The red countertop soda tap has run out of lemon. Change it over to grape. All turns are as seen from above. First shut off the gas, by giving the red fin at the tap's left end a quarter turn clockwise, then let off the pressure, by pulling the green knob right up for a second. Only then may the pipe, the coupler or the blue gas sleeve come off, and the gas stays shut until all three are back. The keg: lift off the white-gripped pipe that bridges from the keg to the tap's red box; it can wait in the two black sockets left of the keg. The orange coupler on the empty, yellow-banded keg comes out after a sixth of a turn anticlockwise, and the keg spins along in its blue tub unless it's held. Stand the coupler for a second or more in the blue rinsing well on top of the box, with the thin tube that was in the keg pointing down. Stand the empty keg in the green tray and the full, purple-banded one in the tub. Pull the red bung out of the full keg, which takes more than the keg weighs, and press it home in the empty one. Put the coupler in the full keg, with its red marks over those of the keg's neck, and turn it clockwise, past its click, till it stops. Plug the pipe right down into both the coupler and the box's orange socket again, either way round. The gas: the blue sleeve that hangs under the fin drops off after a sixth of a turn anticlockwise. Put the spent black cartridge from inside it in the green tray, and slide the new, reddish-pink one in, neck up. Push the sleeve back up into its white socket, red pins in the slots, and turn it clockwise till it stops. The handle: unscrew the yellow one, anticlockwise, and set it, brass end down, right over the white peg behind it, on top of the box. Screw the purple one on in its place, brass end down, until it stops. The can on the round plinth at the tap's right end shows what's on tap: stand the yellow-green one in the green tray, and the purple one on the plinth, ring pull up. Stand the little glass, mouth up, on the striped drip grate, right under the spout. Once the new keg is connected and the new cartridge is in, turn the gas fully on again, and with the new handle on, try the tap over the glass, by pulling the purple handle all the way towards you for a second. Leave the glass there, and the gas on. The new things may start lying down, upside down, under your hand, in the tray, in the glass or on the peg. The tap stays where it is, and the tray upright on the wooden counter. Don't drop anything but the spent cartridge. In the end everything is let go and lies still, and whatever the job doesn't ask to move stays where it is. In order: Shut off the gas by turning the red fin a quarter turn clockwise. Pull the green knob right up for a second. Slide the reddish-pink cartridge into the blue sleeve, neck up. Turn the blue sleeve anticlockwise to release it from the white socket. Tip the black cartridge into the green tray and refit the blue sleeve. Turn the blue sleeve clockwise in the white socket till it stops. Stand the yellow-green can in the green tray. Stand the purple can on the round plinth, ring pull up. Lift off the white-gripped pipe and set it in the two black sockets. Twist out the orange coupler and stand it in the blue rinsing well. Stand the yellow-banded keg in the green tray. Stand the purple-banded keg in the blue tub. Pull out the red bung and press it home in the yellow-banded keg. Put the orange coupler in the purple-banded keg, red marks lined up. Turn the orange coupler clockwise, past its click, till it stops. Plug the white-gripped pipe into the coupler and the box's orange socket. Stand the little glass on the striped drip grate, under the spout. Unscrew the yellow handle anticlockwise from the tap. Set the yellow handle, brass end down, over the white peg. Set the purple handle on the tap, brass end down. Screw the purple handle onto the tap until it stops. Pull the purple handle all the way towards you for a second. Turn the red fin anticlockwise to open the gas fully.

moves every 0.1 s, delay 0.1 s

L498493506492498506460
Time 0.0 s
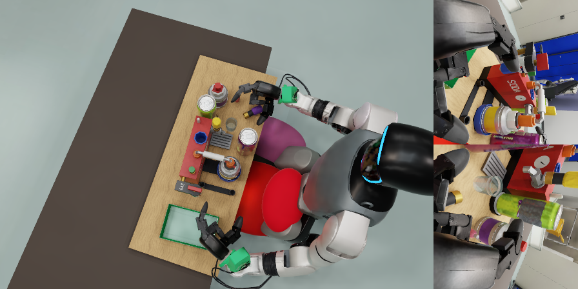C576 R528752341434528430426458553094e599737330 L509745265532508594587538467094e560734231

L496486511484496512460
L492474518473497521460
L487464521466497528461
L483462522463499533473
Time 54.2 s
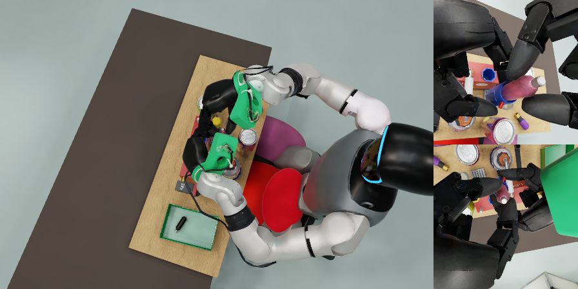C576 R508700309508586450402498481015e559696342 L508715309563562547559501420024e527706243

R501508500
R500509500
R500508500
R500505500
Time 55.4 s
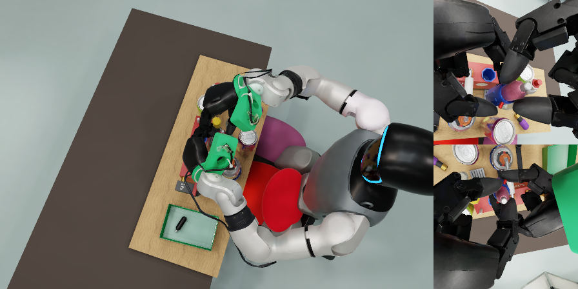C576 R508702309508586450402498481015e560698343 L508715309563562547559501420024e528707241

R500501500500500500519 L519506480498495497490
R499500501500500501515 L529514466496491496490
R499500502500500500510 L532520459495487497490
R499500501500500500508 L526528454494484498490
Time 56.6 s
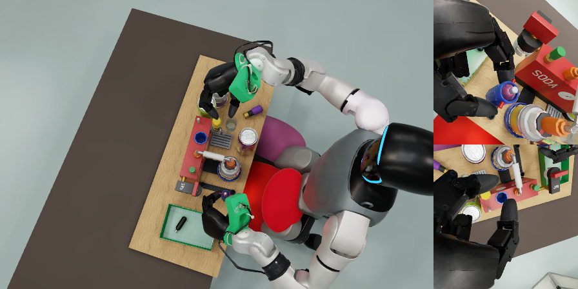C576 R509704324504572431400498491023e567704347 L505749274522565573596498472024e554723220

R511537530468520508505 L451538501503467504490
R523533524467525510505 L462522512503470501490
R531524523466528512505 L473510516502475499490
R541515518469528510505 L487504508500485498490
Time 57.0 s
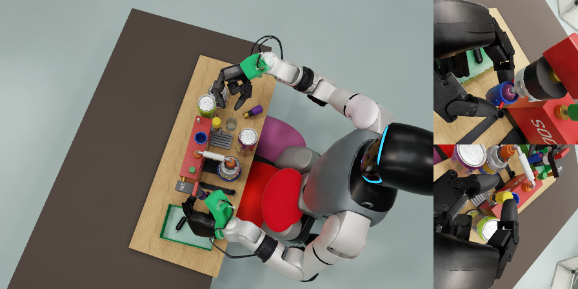C576 R518722336470533410405496530024e585726342 L489756279491559580599501511024e552731231

R547509515473527508505 L496505501498493499490
R542506505481520506500 L502506497497499499490
R535505497486514504500 L503504500
R519501493493506503500 L504504500
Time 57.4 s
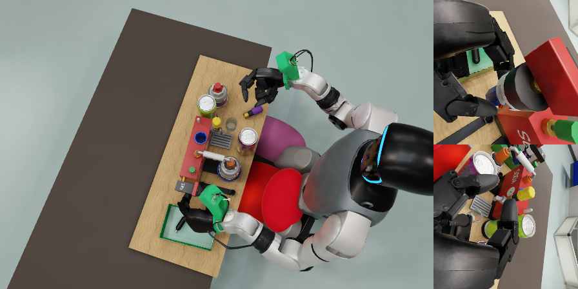C576 R532727339445510417417502556024e599736332 L488756279488559579599500515024e551732235

R508498492497501502500 L504504500
R501497492 L503503500
R501499492499497500500 L503502501
R501499492499496500500 L502501501
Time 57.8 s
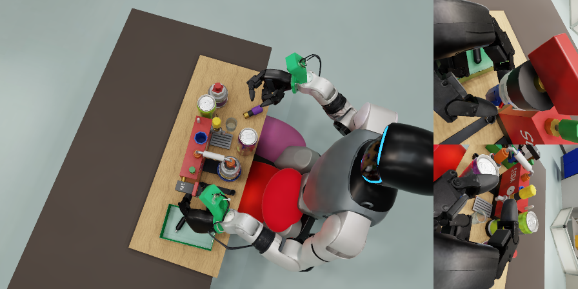C576 R533727340442509419419501558024e601737329 L489757279488560579599500515024e551732235

R501499491500496500500
R501500493500497500500
R501500495
R501500498
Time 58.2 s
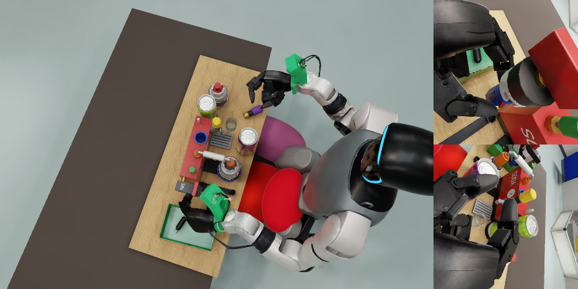C576 R533726338445509417417501556024e602737329 L489757279489561579599500514024e551732234

hold
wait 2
L499498499500499501490
L499495498501498502490
L499494497
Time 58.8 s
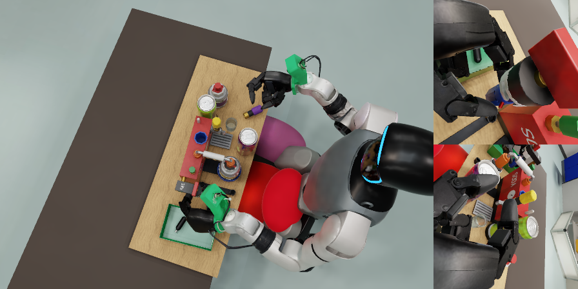C576 R533726337445509417417501555024e602737329 L489756279488560579599501514024e552732234

L498492498
L498491498
L498492498
L498490500
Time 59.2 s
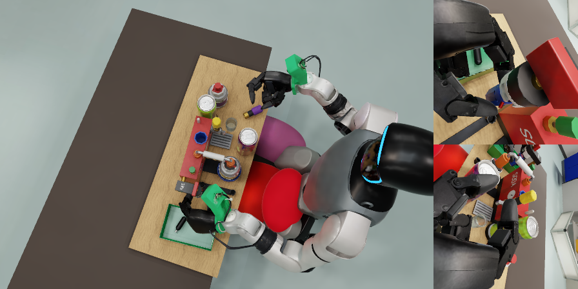C576 R533726337445509417417501555024e602737329 L489755278487561578599502515024e552732234

L499490500
L498490500
L498489500
L498489501
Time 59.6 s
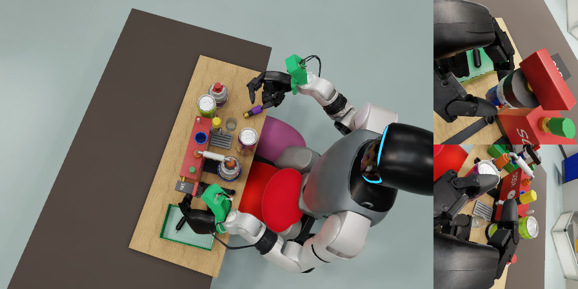C576 R533726337445509417417501555024e602737329 L489752278486561578599502515024e551731233

L499490501
L498491501
L497491501
L497492502
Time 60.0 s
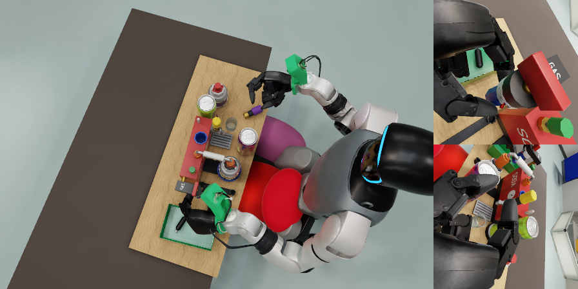C576 R533726337445509417417501555024e602737329 L489751278487562577599501516024e551731233

L497494502
L498496501
L498496501
L499497501
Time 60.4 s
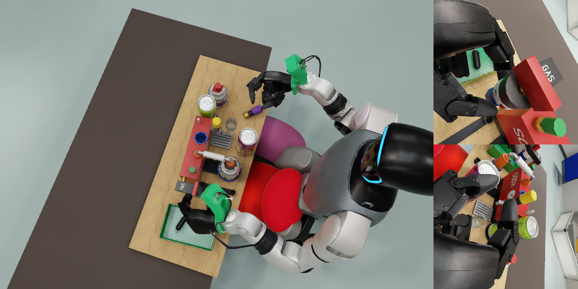C576 R533726337445509417417501555024e602737329 L489750278487561578599502516024e551731233

L499498500
L499498500
L499498501
L499498500
L499498500
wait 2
L499500500500507500490
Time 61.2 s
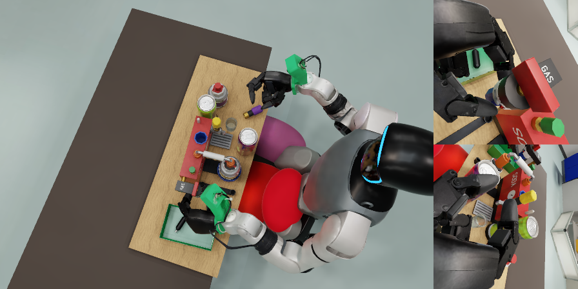C576 R533726337445509417417501555024e602737329 L489750278487560579599501516023e550730233

L500501500500514500490
L500502500499523500490
L500502501499528501490
L501503501499527500490
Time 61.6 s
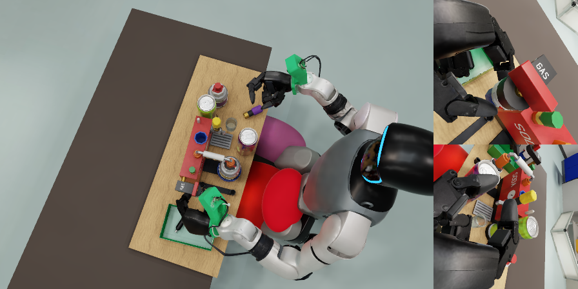C576 R533726337445509417417501555024e602737329 L489749278506560580600501492024e547727230

L501503500500524500490
L501503499500514500490
L500503499500506500490
L500502499
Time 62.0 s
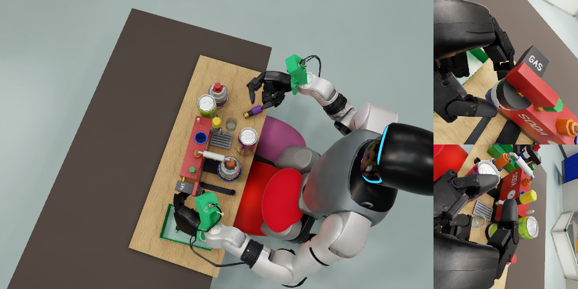C576 R533726337445509417417501555024e602737329 L489749279521559578596503472024e544723228

L500503499
L500503499
L500503499
L500503499
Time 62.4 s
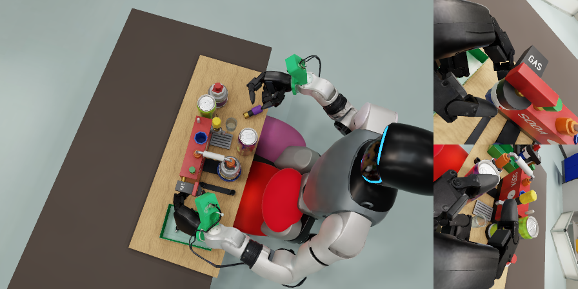C576 R533726337445509417417501555024e602737329 L489749279521559578596503472024e544723228

L500503499
L501502499499500499524
L501502499499500499524
L501503499499500499517
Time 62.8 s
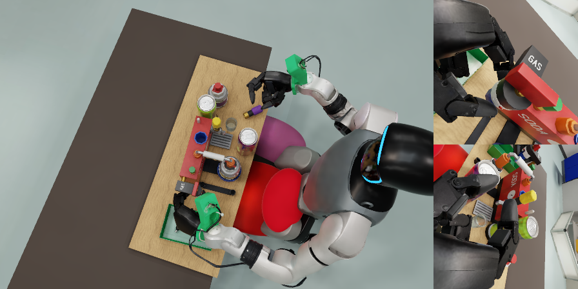C576 R533726337445509417417501555024e602737329 L489749279521559578596503471029e544723229

L501503498499499499512
L501503498499499499509
L501502499499500499507
L501501499500500499506
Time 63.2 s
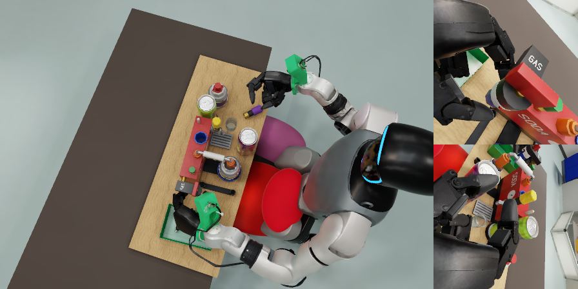C576 R533726337445509417417501555024e602737329 L489750279521560577596502472036e544723229

L501501499500500499505
L500501499500500500505
L500500499500500500505
hold
L499499500500487500500
L499498501501474501500
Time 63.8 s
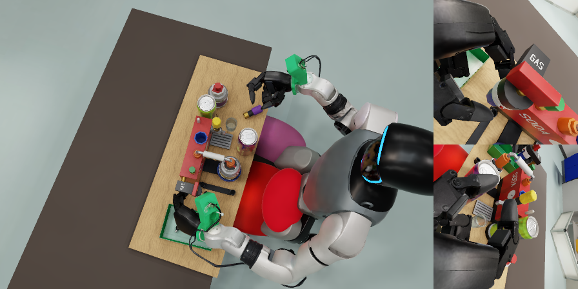C576 R533726337445509417417501555024e602737329 L489750278519560577597502475037e545725230

L499496501501458500500
L499494500501448499500
L499495498499451498500
L499497493497457498500
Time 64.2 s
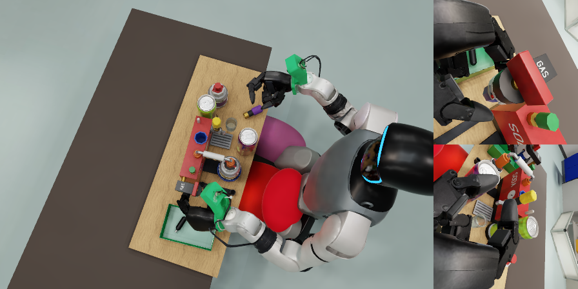C576 R533726337445509417417501555024e602737329 L489750280472559576594499535037e552732238

L499499492496475499500
L499498494496489501500
L499498497497498502500
L501498503
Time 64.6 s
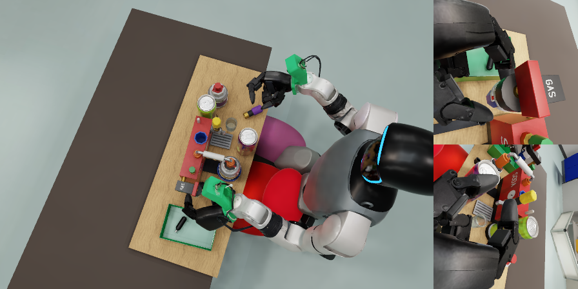C576 R533726337445509417417501555024e602737329 L489750278461561569587500550037e554735246

L501498504
L501498504
L501499504
L501499503
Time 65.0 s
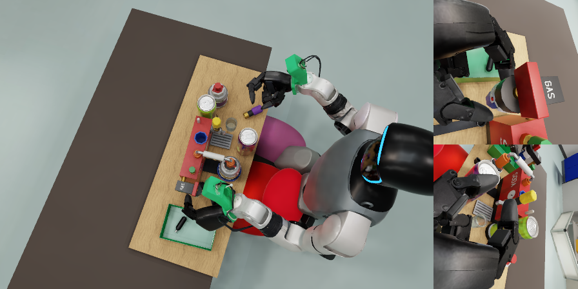C576 R533726337445509417417501555024e602737329 L489749278460561568587501550037e554735246

L501499502
hold
hold
hold
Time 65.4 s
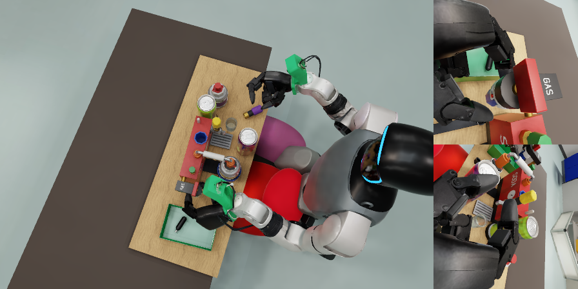C576 R533726337445509417417501555024e602737329 L489749278460561569587501549037e554735246

hold
L500501500500500500460
L500501500500500499460
L500500500500500500475
L500501500500500500481
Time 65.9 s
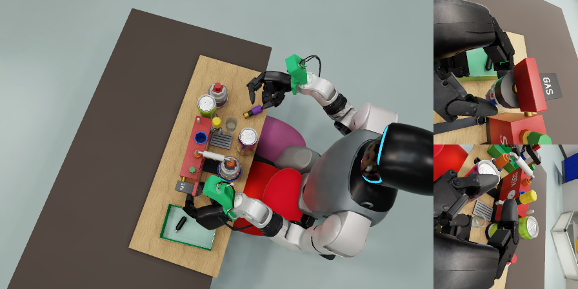C576 R533726337445509417417501555024e602737329 L489749278460561569587501549023e554735244

L500500500500500500481
L500501500500500500481
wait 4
L500500500500508500490
L499500500500516500490
L500500501500526500490
L499500501500532500490
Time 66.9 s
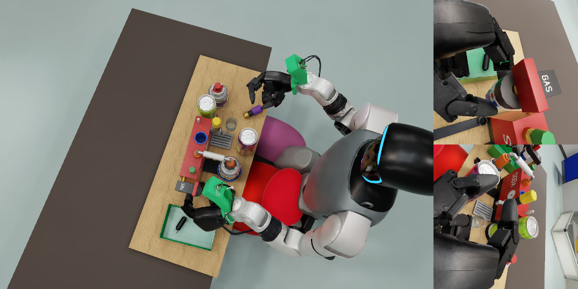C576 R533726337445509417417501555024e602737329 L489749278473562574594502534023e552732239

L500500502500536500490
L500500502501537499490
L499500501501531499490
L499500501501526499490
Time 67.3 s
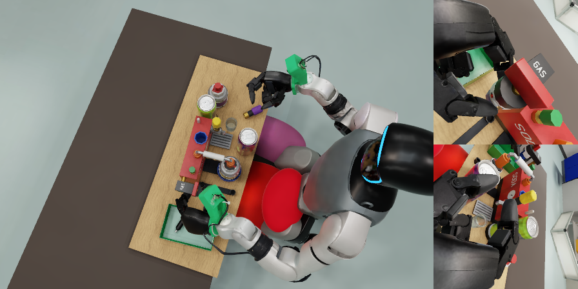C576 R533726337445509417417501555024e602737329 L489749279509562578599502486024e546726229

L499500501502514500490
L499500500501506500480
L499500499501500500480
L499500499501499499480
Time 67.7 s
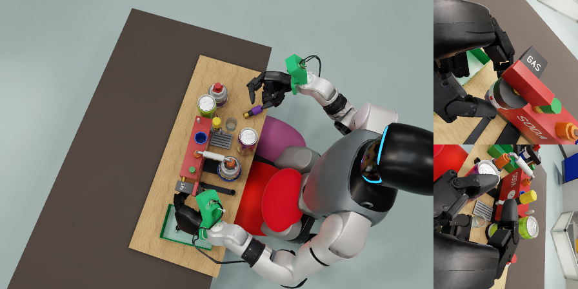C576 R533726337445509417417501555024e602737329 L489749279516562577597503477024e544723228

hold
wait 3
R493502501510496499540 L499500499501499499520
R487503502519493498540 L499500499501499499520
R478504501532488498540 L499500499501499499516
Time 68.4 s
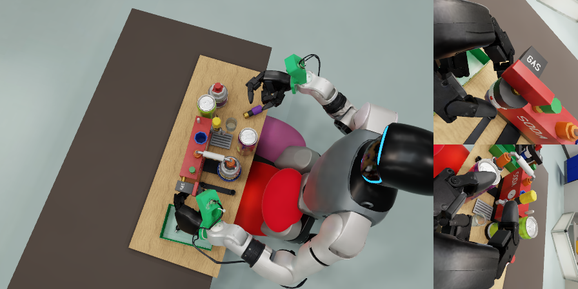C576 R531726338449518416414497552044e600735333 L489750280518561577597502476028e544723228

R473505499539485498531 L496497496500498500510
R470505497545483498522 L496497496500498500508
R470505496546483499515 L497497497500498500506
R470505496546484500510 L497491492500499501506
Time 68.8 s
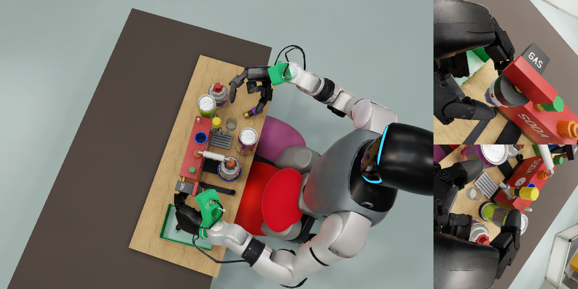C576 R522726337466560427406478525067e592728344 L489750279517561577597501477033e544723227

R470505497546484501508 L497487486500501501505
R471505498547485502506 L501480478505500500505
R472505499548485502505 L504475473511499498505
R473505502548486503505 L514468469521496498505
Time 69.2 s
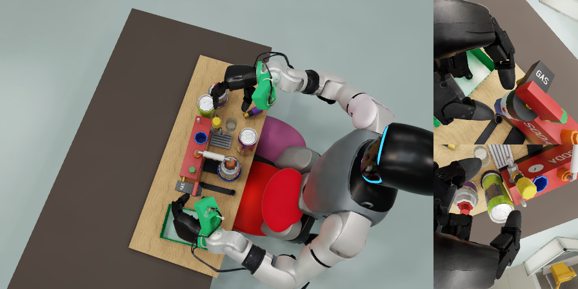C576 R511727334477591465405472489070e582719349 L489745271516560579598501479033e548722223

R473505504548487503505 L522462467529494499505
R475507507548488503505 L533460473532493499505
R477508509548489503505 L536456479532493501505
R483507510542491502505 L533462487528494499500
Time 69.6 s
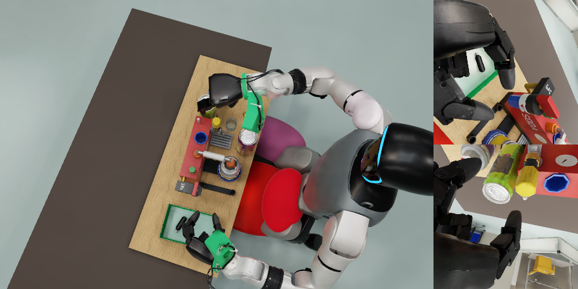C576 R503731335477595522411488456070e573711349 L501734260509526596600501490034e562723215

R487505510535493501500 L527468492524494498500
R491500508520497502500 L515480496514497498500
R493496506509499502500 L507490499507499499500
R495492505502501503500 L501496500
